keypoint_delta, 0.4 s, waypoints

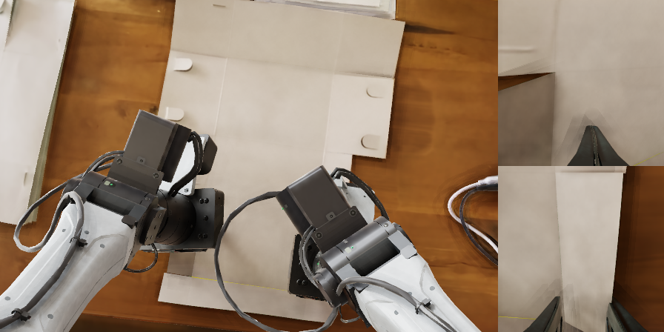R 89 930 48, -8 100 0, 99 8 -14, 31. L -42 935 103, 46 89 -1, 89 -46 -2, 0. Camera 951, 0 98 19, 100 0 0

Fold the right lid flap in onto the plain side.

R499487500484494506474501506 L499507497490507497489505497
